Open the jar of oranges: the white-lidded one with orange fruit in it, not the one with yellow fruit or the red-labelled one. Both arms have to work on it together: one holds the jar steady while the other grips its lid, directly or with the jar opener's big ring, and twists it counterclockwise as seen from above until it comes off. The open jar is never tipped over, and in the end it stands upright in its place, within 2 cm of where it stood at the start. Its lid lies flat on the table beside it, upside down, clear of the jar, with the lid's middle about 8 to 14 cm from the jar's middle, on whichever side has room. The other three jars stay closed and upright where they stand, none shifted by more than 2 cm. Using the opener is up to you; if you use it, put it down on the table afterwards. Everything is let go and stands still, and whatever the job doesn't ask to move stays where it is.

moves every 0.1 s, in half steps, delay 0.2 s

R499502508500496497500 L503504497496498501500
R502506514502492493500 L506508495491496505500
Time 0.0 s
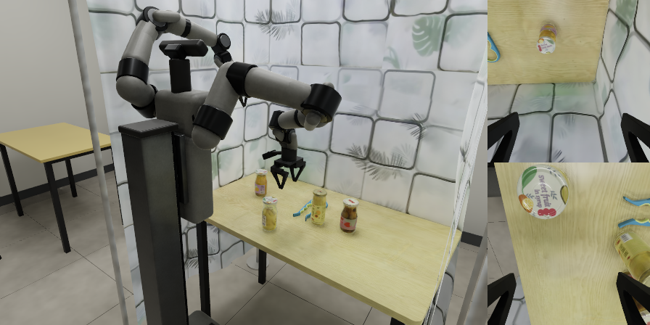C521 R538624515501600498566501575089e544536441 L489562586516596524426496567089e421485530

R497510531503482487500 L514518491482490507500
R495514541503476482500 L518528485476488512500e525522549
R493514550503470479500e508502556 L523532484473488515500e530528558
R491514552505470478500e505498559 L526532484471486512500
R499508561508468475500 L520532493475484513500
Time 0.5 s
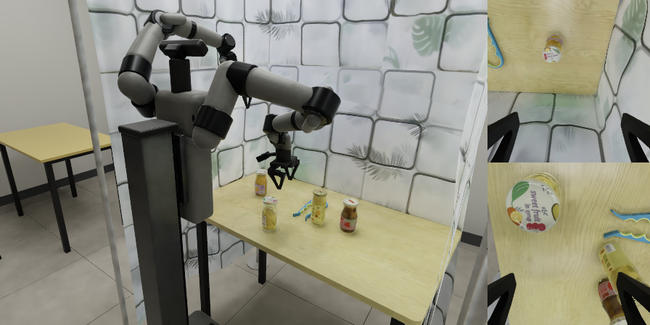C521 R535627521510600500554494584089e545539447 L493565584511599513421501562089e427488535

R496508561508468475500 L528532484476486515500
R492512553506468476500 L530532483477488516500e537538545
R490512553508468478500 L528532490479486515500e528542549
R491510555508468478500 L531530490479484512500
R491512552508468478500 L527530504483482514500
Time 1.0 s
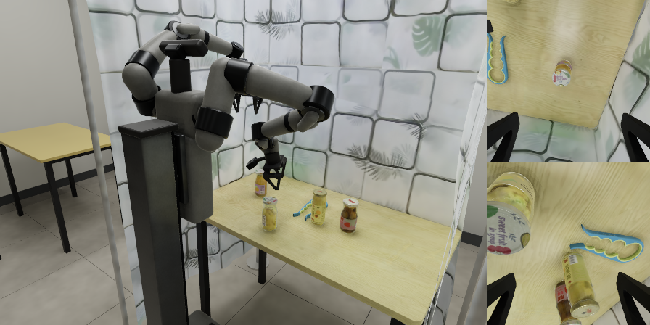C521 R532631534528596510525483595089e545540461 L501571581500600491413504550089e437496545

R491512552509466477500 L533528496485486513500
R490512550508468475500 L536532491485486513500
R488512549508468475500 L535532495488484510500
R488508551509468477500 L533532499491484510500
R490508550509468477500 L533532502492486512495
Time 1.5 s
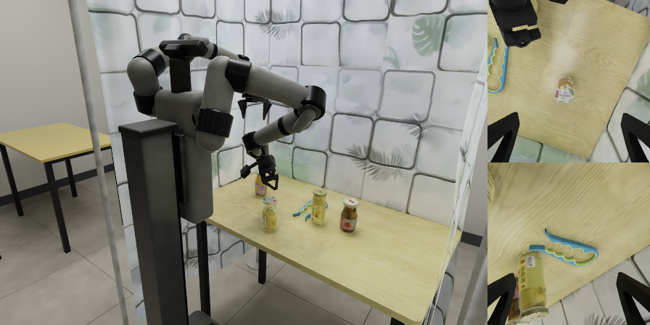C521 R528635545540588525493475597089e544541473 L508578581492597476406501534089e445505553

R488510549509468477500 L534532500492486509495
R484512547509468477500 L531538500495484509500
R484512547509468477500 L528540503498484510500
R484510547509468477500 L528540505501484507500
R486510548509468477500 L526544507502484506500
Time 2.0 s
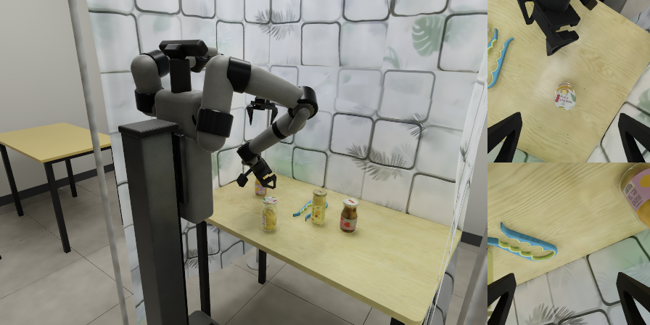C521 R524638556547577544461474588089e540543484 L515586583488595470402494520085e452514556

R483512548509468477500 L522550510505484506500
R482512547509468477500 L519556513508484504500
R479514546509468477500e487530522 L511564517513482503500
R480516548509468477500e488536517 L508566516514482501500
R484522537505474478500 L501570517516484500500
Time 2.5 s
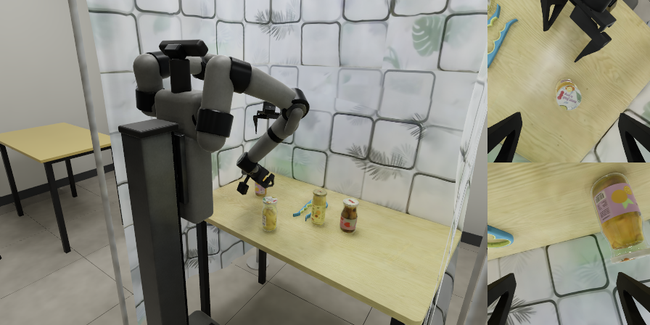C521 R520640567546562563432479571089e535547494 L521597586489595472401490503085e458521556

R485518538506474479500 L499574514517484499500
R487512529506482485500e497530503 L498554510513490500500
R487512529505484488495e502534496 L493552511514492498495e492506512
R495516525504488486495 L492558515517490496495e486506514
R502514524504488483500 L488560510512490495500
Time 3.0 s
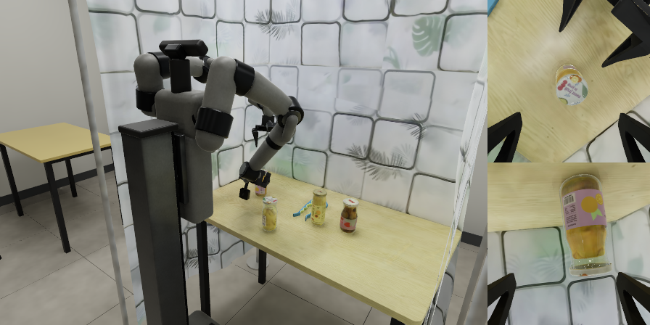C521 R515644577539551577415489551089e532553498 L522613590493598484401491487083e459523556

R494506518504490492500 L484536516507492499500
R492508512502492496500e507524486 L487526513509494498500
R497508513502494493500e510528481 L491530510510494497500
R509510508502498493500 L489530509509496498500e487508513
R515512503499500493500 L492522509507498499500e486508517
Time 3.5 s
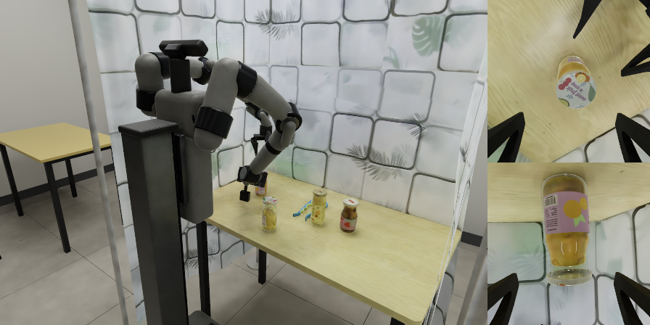C521 R511645582534545582409494541085e531558498 L521624592498600492402496479080e458525558

R511506507501498494500 L491520505504498499500
R505504506e507516486 L491516505
R501504504502498496500e507520484 L497510505503498497500
R506504501 L495512507
R513508497500502497500 L491514505503498500500
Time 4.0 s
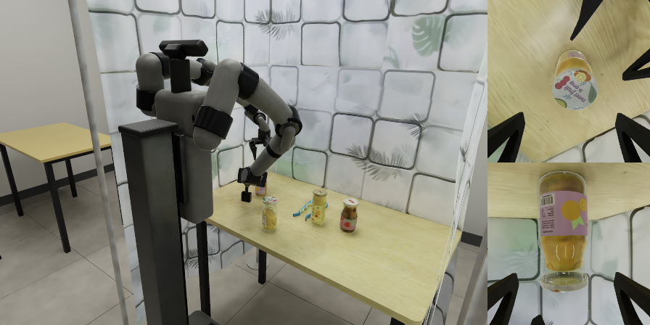C521 R512646584534543584408498538085e532561497 L520628593499600497403499477080e456526560

R511506501500500497500 L490516506504498499500
R510506502 L491514505
R507504502 L493510504e489506512
R506502501e505512488 L494504505e491504510
R506502501e505510488 L496502501
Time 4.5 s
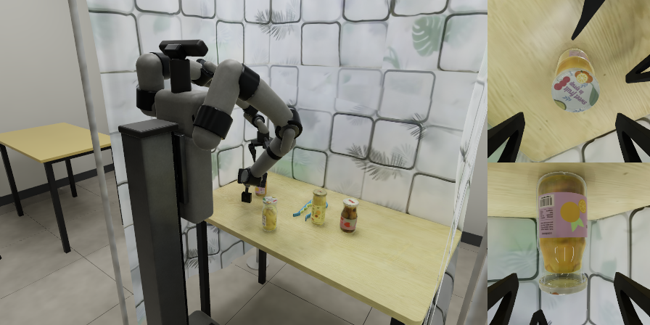C521 R512647584534543584407499538085e532563496 L519630594501600499403501475080e455526560

R510504497 L494502502
R509506495 L494502502
R506502498 L496502501
R506500498 L496502501
R504500499 L496502501
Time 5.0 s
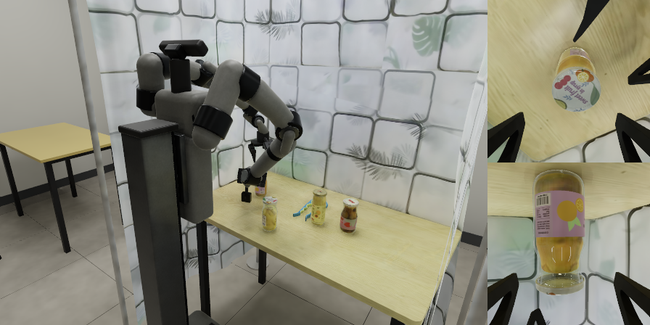C521 R512647585533542584407499537085e532564495 L519631594502600499403501475080e454527561

L496502501
hold
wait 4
R504504507
R507510515
R514520530 L500504500
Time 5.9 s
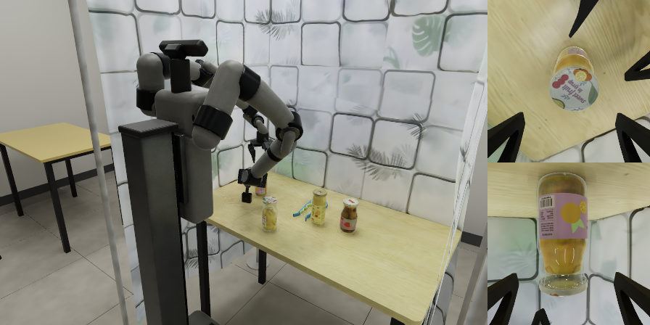C521 R512648585534542584407499538085e532564495 L518631595501600499403501475080e454527561

R511524535 L500504500
R502518527 L500504500
R498518520500498500500 L500508500
R503518519 L500514500
R503516519 L499518498
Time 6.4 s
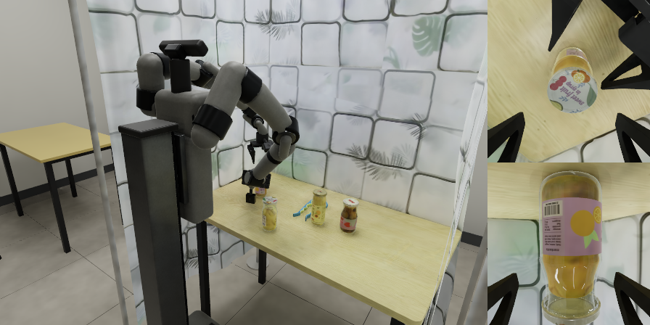C521 R517651590535541584408500538085e530568496 L518632594500600499403500475080e454528562

R498512517 L500514500
R496510514 L501508502
R495506509 L504504502
R496506508 L505502503
R498506510 L504502502e494504508
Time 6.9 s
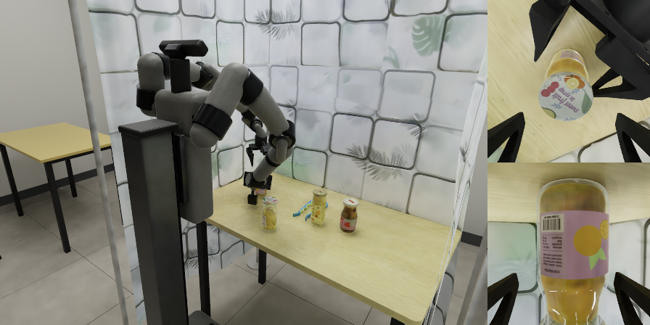C521 R519654594535541584407500538085e528571498 L516635594500600498403500475080e454529562

R499508511 L505502503e492504506
R496508511 L504502499
R495506509
R494504505501500502487 L503498503
R495502504501500502487 L504496502
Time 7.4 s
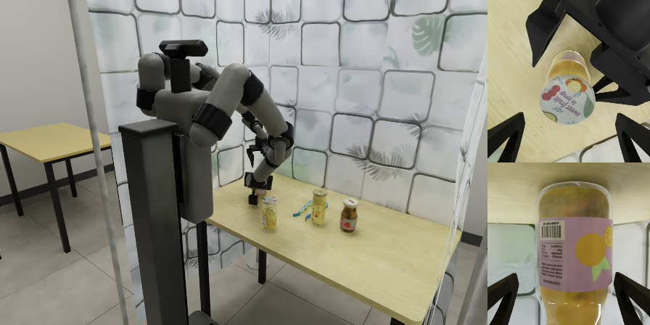C521 R520655596535541585407501538085e527572499 L517636594500600499403500476080e454530563

R495502504500500500460 L504498502
R495498504500500500460 L504498502
R497498503500500500460 L504498502
R495500504501500502460
R497500503500500500460
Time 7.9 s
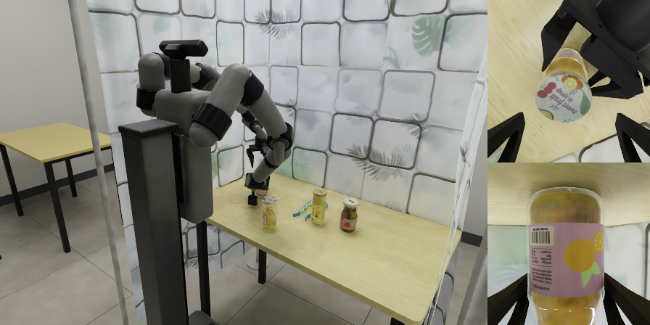C521 R519656596535541584407500538061e526573499 L517636594500600499403500475080e454530563

hold
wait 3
L501508502
L503518500
L503528500
L509534495
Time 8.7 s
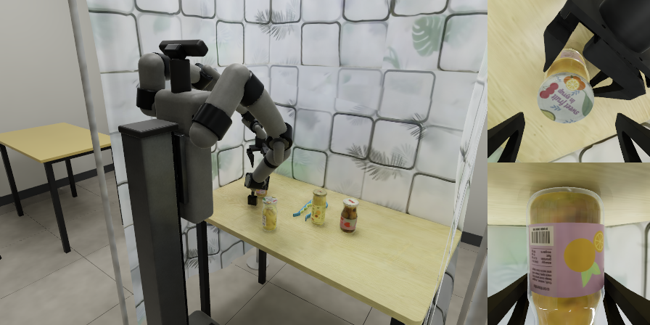C521 R519656596535541584407500538061e526573499 L516637595500600499403500475080e454531563

L510532494
L506528495
L505516496502500499492
L506504498502500499492
L504500499500502500460
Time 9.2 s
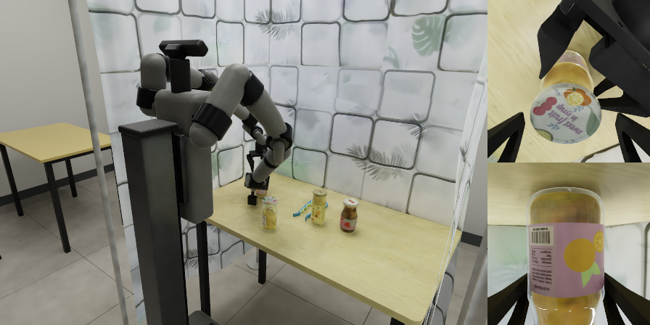C521 R519656596535541584407500538061e526573499 L517644595500600500403500474078e456536563

L502500499500502500460
L500500497500502500460
L500500497500502500460
L500498500500500500460
L500498500500486500490
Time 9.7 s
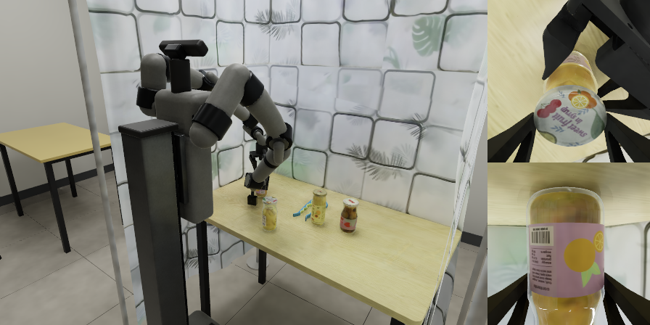C521 R519656596535541585407500538061e526573499 L517644595501600500404501474058e456537563

L499500498500472500490
L499500498500452500490
L500500497497438500490
L502500496499420498490
L505500496499408498490
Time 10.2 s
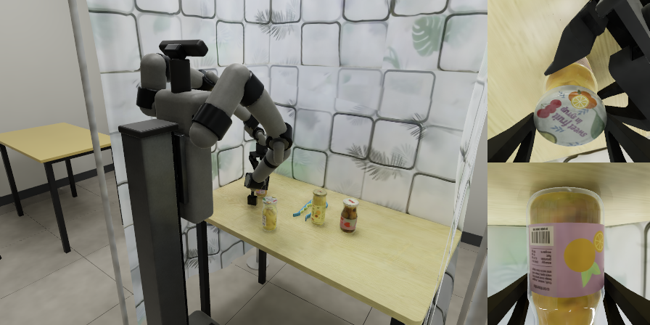C521 R519656596535541584407500538061e526573499 L517644595500600501413500452058e456537563

L502500499500406500490
L502502499500406500490
L503502500502414499490
L503502500502424499490
L500500503502444499490
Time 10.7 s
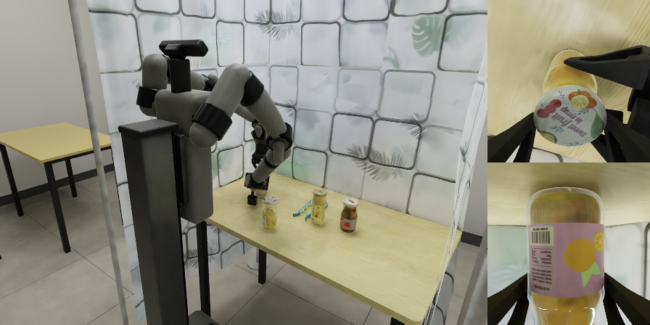C521 R519656596535541584407500538061e526573499 L517644595499600500476500403059e459541563

L500498503500458500490
L500496503500460500490
L501492504502460499490
L500488503500472500490
L500482503500482500490
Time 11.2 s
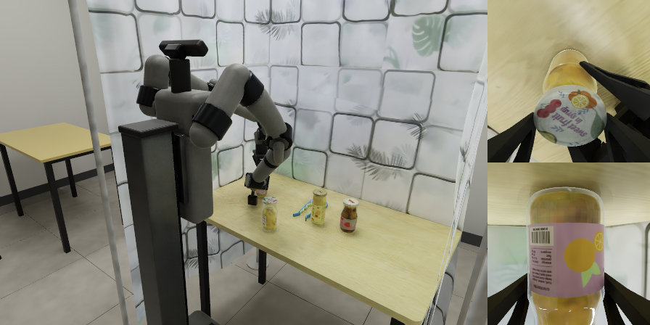C521 R519656596535541584408500538061e526573499 L517644594499600499522500403059e462546562

L500474503500490500490
L501468502
L503464500
L498464504
L497476503
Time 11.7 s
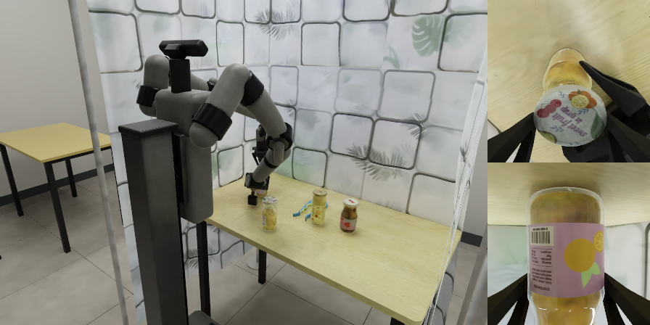C521 R519656596535541584408500538061e526573499 L518639594500600499532499405059e462545562

L497490503
L497498500
hold
hold
R499500498500500500525
R499500498498500501525
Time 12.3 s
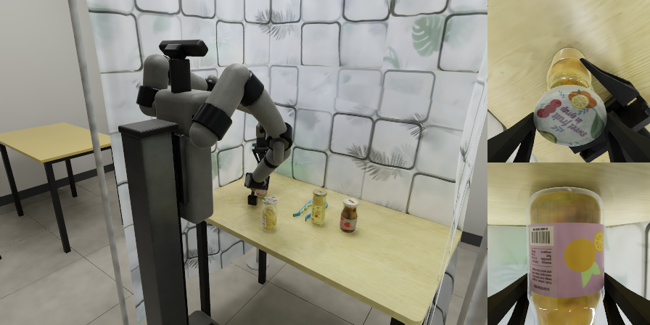C521 R519656596535541584408500538061e526573499 L518636594500600500533500405059e461542563

R499498498501500502522
R495498497
R499494496500500503500
R499490493499500506500
R501484492501500507500 L502496499496500498490
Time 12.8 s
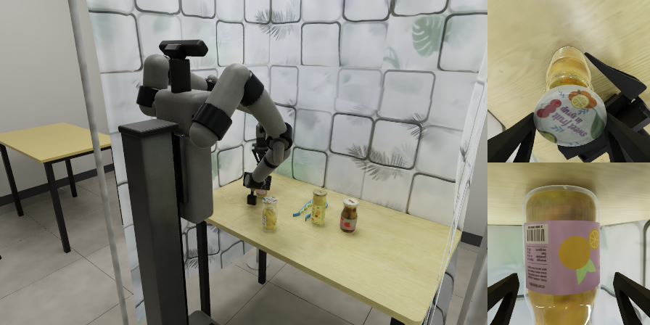C521 R518656596534541585407499538084e526573499 L518636594500600499533499406059e461542563

R504482489502498506500 L502496499
R500476487504498507500 L503496497493500498490
R499474483503498510500 L502496499493502498490
R496466477503498513500 L503494497492502496490
R497460474503498516500 L503494495492502496490
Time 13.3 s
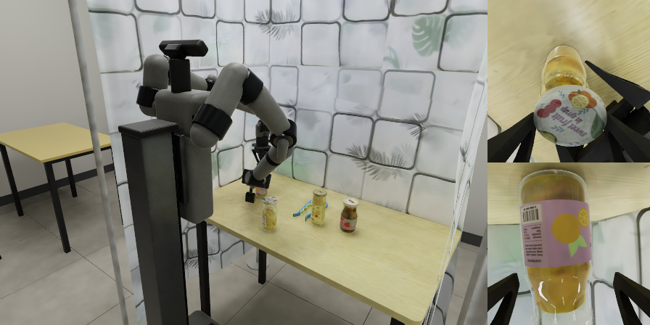C521 R516651594530542586407492537084e530570496 L518635593501600495533495406059e461542563

R503454469514488507500 L502488490482502494490
R507450465523480499500 L504482483471502490490
R516454453523478494500 L506478482468502490490
R517450449525480492500 L503478485471502490490
R516460463518486493500 L503486487482502494490
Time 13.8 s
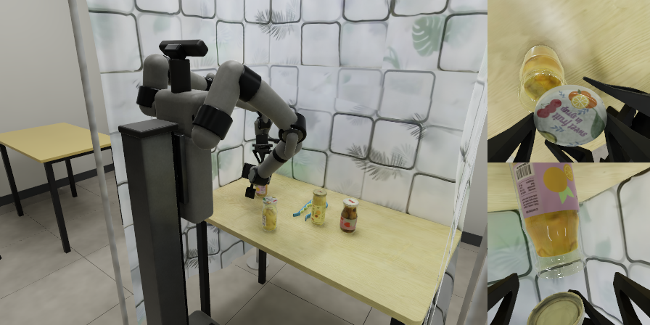C521 R515641587519533592405482526084e536564490 L519632589506597477530476408059e460541563

R518464462515486496500 L504486486482502494490
R515454456519482495500 L505482478475504492490
R520460455518484493500 L505482481479502494490
R523462452518484493500 L506480479478502492490
R520456449519480492500 L507478474475502492490
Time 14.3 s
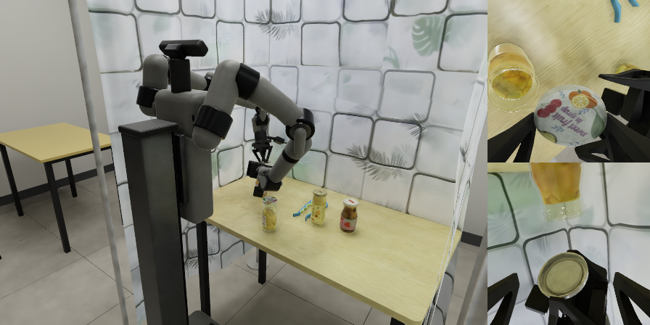C521 R519630576506516599402484509084e540559482 L520628584511590457527456414059e460540564

R521468459515486493500 L505482481481502493490
R522472464515486493500 L506482479481502493490
R513472466516482492500 L505478475480504491490
R513476469516484492500 L508480475480504491490
R510486478512486493500 L505484481484502493490
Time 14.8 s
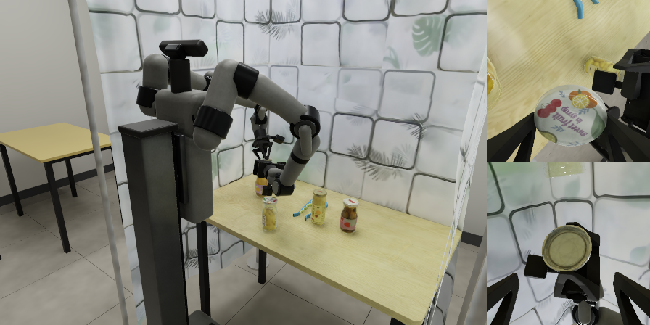C521 R522620567492500600401489492084e542556476 L521623577515579440523438425059e460540564

R501494486510488494500 L505488481486502493490
R501494492510490497500 L505488481488502495490
R499496493507492496500 L506488482488502495490
R501496494506492498500 L506492485489502496490
R500496497504494499500 L502496490493502495490
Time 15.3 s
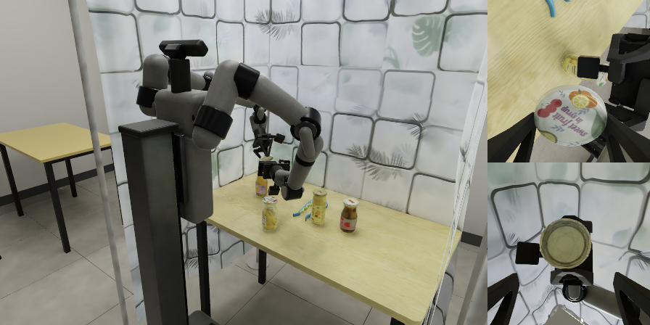C521 R524617563481491598402496481084e543557474 L521620573518571431519429432059e458539565

R499498498504496499500 L504496492495502497490
R500500500504498499500 L504496492495502497490e503498497
R498498501505496496500 L504494489495502497490
R493498501506492498500 L502496490495502497490
R493498501504494499500 L504494492
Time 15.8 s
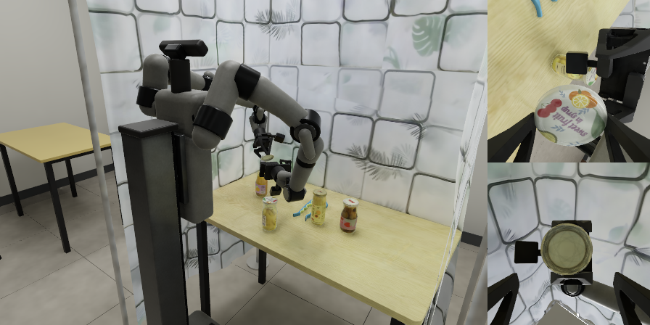C521 R525617562478488597403498477084e542559474 L521618571519565427518424437059e458539565

L503496495
L503498495
hold
hold
hold
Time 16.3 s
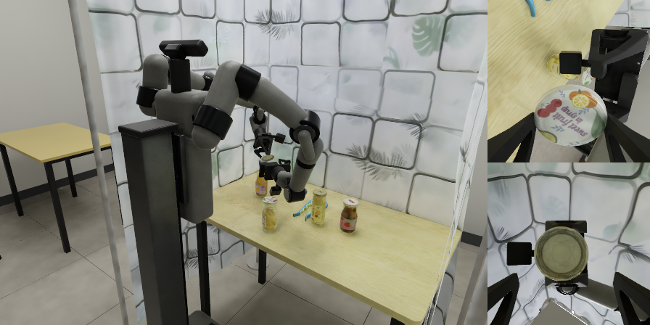C521 R523617562474486596403499474084e542560475 L522617569519564425516423439059e458539565

hold
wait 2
R502500512
R499498524
R497498534
R496498532
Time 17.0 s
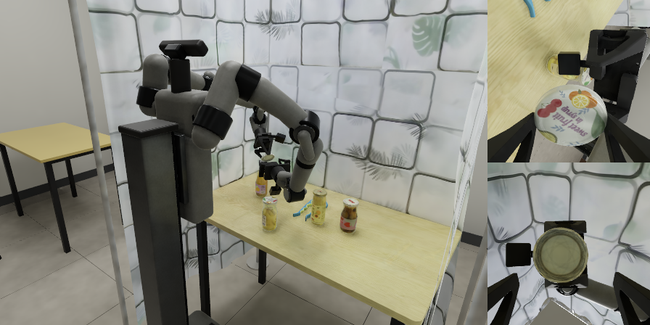C521 R523616563475486596403499474084e542560475 L522617569519563425516423438059e458539565

R497500528
R498502523
R498502520
R497502515
R497502513
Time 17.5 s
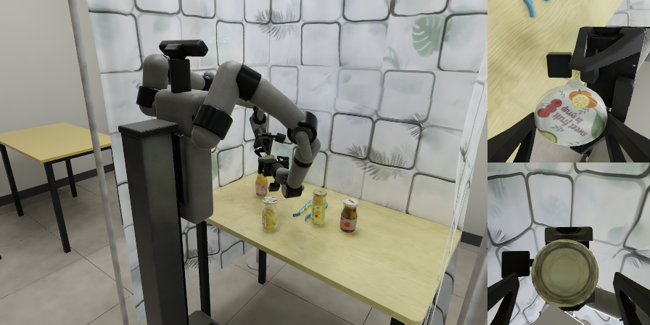C521 R523616570475485596403500474084e541561479 L522617569519563425516423439059e458539565

R499500511
R499500511
R499500511
R499500508
R499500506499500498487
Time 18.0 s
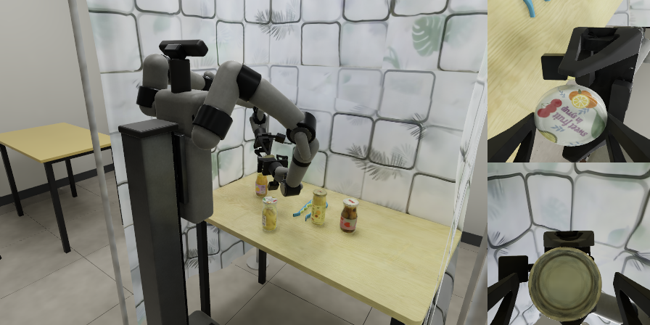C521 R522616572474485596403499474084e540561480 L522617569519563425516423439059e458539565

R501502504499500498488
R500502503499500498460
R501502502497500500460
R501502502498500501460
R500504500497500500460
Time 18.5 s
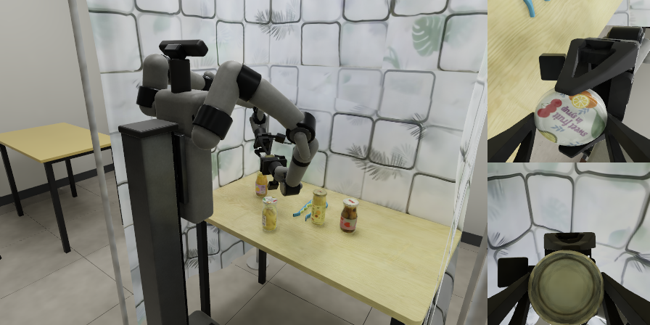C521 R522616573475485596403499474059e540562481 L522617569519563425516423439059e458539565

R501502502499500498460
hold
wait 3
L501500502500500500523
L500500503500500500523
L498498504498500501520
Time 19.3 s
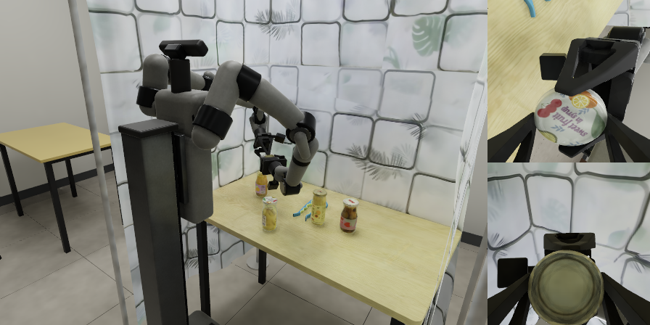C521 R522616573474486596403500474059e540561481 L522617569519563425516423439059e458539565

R499496498 L498500507
R502498496 L498498507
R503500495 L499494506
R504506489 L497488515
R504510486 L494484524
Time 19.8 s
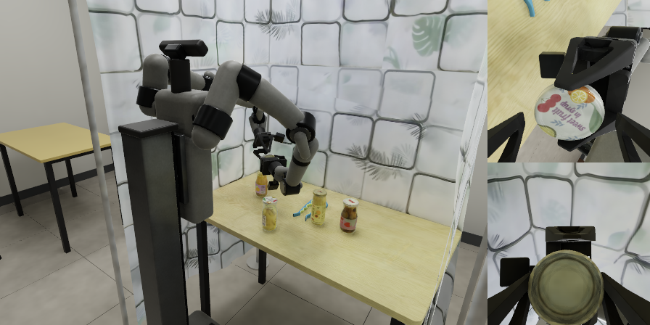C521 R522616574474487596403500474059e540561481 L521616570520562424516422440079e458539565

R501520492491504508490 L495484522
R499526498480510514490 L497484518
R496532501473512520490 L499486511
R497530503470514520490 L499486508
R501526502470514520490 L499488506
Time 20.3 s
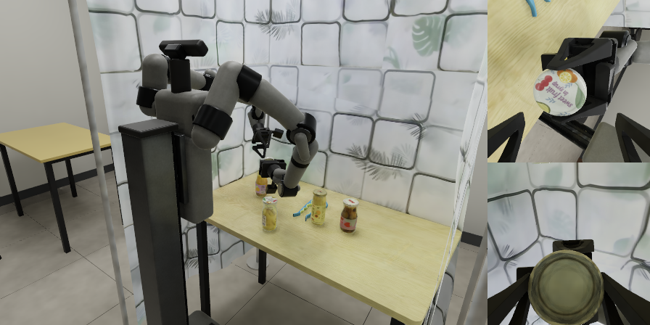C521 R521621572479494598403491479059e541562479 L520612575520562424516422440079e459537564

R500526500470516520490 L500490503
R500528497468516521490 L498490501e491496508
R500526497470516523490 L497490500e489496509
R502524496471516522490 L500490497
R502526496470516520490 L494494505
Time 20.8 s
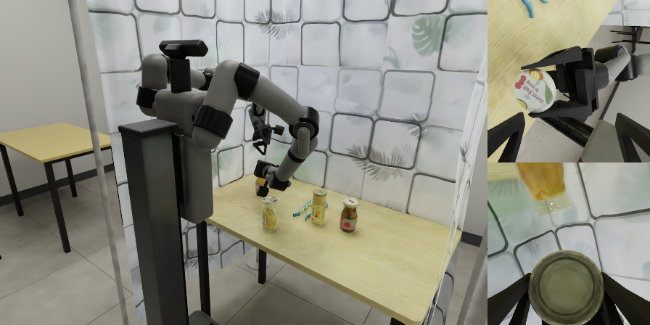C521 R520629573490519598405468496059e542557477 L521609574519562424514422439079e459536564

R503522497471516522490 L495492504
R503520497471516522490 L497490500
R502522493471516522490 L497490500
R502522493471516522490 L496492501
R501522492470516520490 L497494503
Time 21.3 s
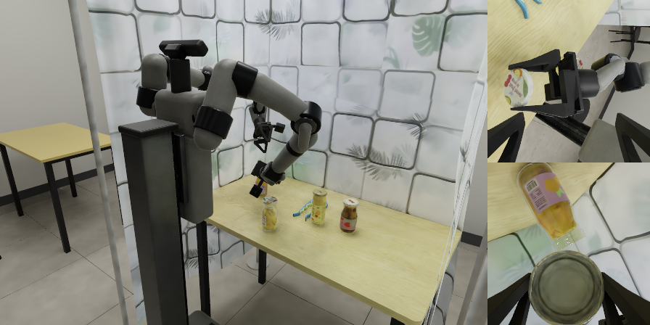C521 R519636572496544590414452519059e543553476 L522606574519562424514422439079e458534564

R499522493470516520490 L497494503
R499520493471516522490 L497498503
R499520493471516522490
R501522492471516522490 L496502501
R499520493471516522490 L496502501
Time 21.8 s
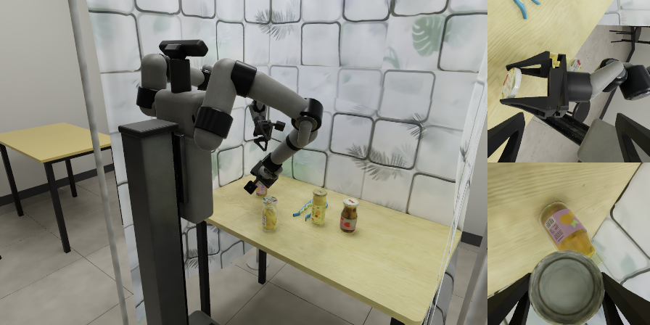C521 R518643570496566575428446544059e543551476 L522604574519563425514422439079e458533564

R499522493471516522490 L496502501
R499524490471514522490
R501526492471514522490
R494526492470514523490
R492526494470516523490
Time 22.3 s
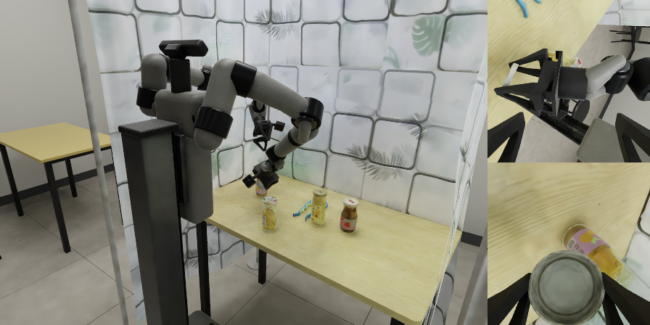C521 R518648568491582557446448566059e544550477 L521605574519563425515422439079e458533564

R493524495470514523490
R492526494470514523490
R493526495470514523490
R492526494471514524490
R492524494471514524490
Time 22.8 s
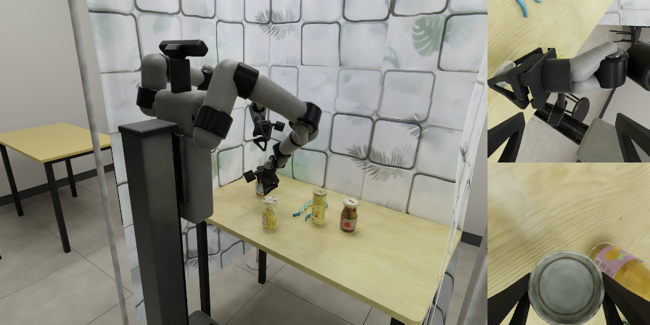C521 R518653567479592535466460585059e543554481 L521604574519563425515422439079e458533564

R492526494471514524490
R490524498471514524490
R489524496471514524490
R486524496471512524490
R489524496471512524490
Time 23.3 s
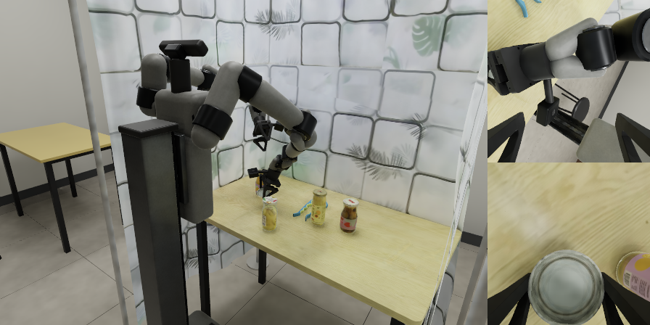C521 R518659565463592514484479597059e540562486 L521604574519563425515422439079e457533564

R487524497471512524490
R486526499482508515490
R486528499492502506490
R490524501
R497522500497500503490
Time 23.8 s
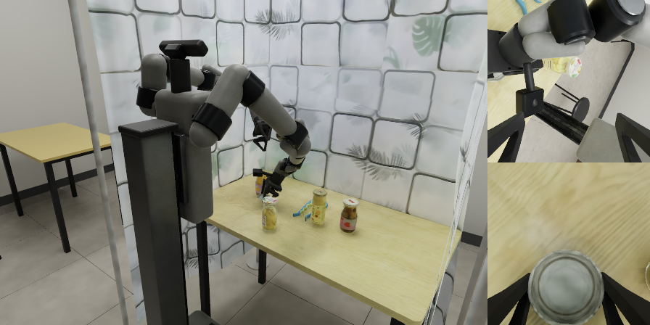C521 R517665565449586500496498600059e535570493 L521604574519563425515422439079e457533564

R499514498
R496512498
R494512499
R497512500
R496512498
